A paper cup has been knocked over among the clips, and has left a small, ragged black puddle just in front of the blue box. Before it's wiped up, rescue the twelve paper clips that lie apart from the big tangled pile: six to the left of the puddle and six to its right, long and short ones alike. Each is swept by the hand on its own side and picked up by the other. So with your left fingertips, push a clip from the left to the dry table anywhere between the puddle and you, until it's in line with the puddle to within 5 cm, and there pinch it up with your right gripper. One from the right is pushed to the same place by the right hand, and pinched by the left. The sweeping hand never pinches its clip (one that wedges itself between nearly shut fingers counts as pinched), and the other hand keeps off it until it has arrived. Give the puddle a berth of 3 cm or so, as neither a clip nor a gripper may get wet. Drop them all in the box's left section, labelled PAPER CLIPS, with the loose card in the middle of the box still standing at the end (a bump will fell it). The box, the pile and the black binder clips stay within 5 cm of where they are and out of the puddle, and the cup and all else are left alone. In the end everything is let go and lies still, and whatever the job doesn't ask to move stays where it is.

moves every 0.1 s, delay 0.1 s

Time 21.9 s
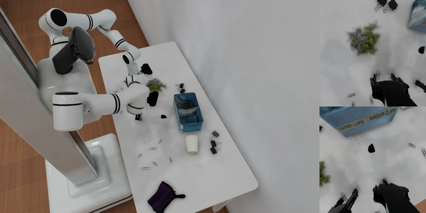C554 R471770420500600500487500401000e479663373 L465769456502600495538495408063e430659493

R501482500
R501475501
R501477501
R501482501
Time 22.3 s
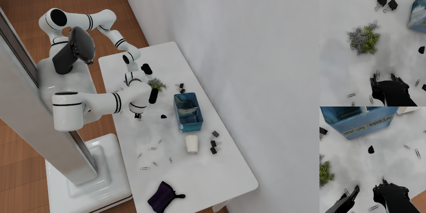C554 R471762420501600500487500401000e482659372 L465769456502600495538495408063e430659493

R500490500e505489502
R500496501e503492502
R501499501
hold
